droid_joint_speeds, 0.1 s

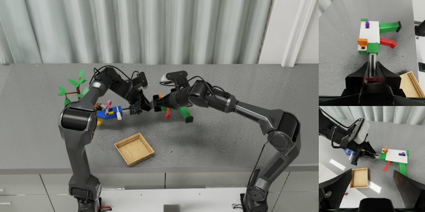R joints 60 80 -78 -19 50 49, 228 17 216, 54 45 -71, 42 -87 -24, 98. L joints -15 91 -73 -42 64 81, 317 88 120, 13 -62 -78, -98 -20 0, 20. Camera -653 64 1065, 71 -2 -70, -2 -100 0

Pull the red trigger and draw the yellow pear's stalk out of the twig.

[-0.35, 0.37, -0.32, -0.08, 0.56, 0.03, 0.01, 0.00, 0.00, 0.00, 0.00, 0.00, 0.00, 1.00]
